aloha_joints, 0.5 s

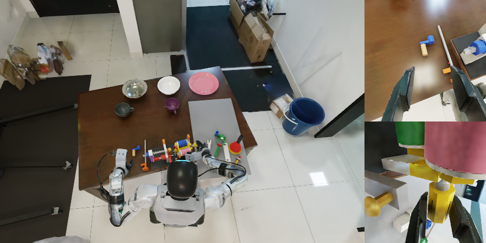R joints -56 -59 86 -14 -5 34 -5, 356 -76 85, 79 40 -47, 46 13 88, 27. L joints 23 34 47 -44 -43 72 -24, 207 297 150, 79 -6 -62, -7 -100 1, 49. Camera -181 -16 1235, 51 3 -86, 7 -100 0
[0.408, 0.594, 0.824, -0.771, -0.747, 1.254, -0.421, 0.61, -0.969, -1.030, 1.506, -0.251, -0.083, 0.595, -0.084, 0.33]

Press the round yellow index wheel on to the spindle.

[0.408, 0.594, 0.824, -0.771, -0.747, 1.254, -0.421, 0.62, -0.972, -1.051, 1.509, -0.264, -0.080, 0.611, -0.064, 0.20]
